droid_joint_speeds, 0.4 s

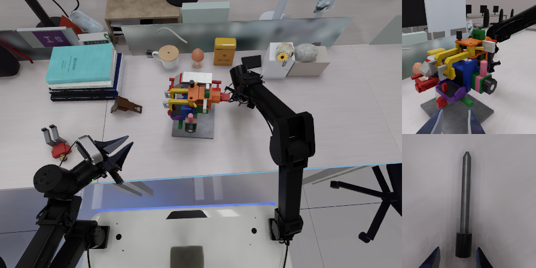R joints 15 129 100 -40 19 42, 512 -248 26, 39 -25 -88, -53 -85 0, 31. L joints -3 38 18 23 45 -1, 245 161 249, 64 -77 1, -77 -64 -1, 22. Camera 32 -29 793, 39 -3 -92, -4 -100 1

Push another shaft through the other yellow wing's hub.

[-0.01, 0.05, 0.00, 0.05, 0.00, 0.00, 1.00, 0.00, 0.00, 0.00, 0.00, 0.00, 0.00, 0.75]
